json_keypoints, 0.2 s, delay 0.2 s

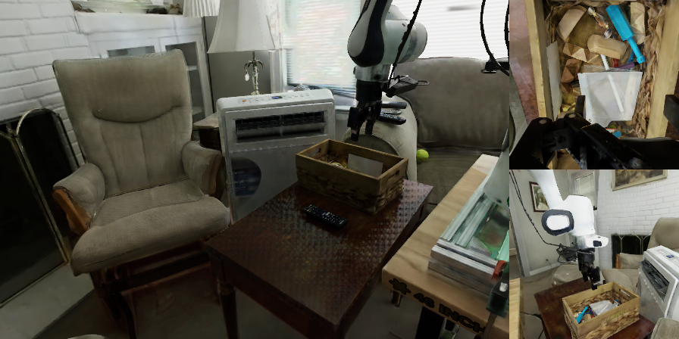R 402 -119 199, 5 4 -100, 0 100 4, 78. Camera -20 682 523, 68 -59 -44, -68 -73 -7
{"arm": {"points": [395.8, -123.4, 318.5, 402.1, -167.4, 196.8, 401.8, -69.7, 200.7]}}

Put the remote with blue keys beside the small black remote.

{"arm": {"points": [419.4, -203.4, 327.6, 424.0, -247.3, 205.7, 422.3, -149.0, 209.9]}}
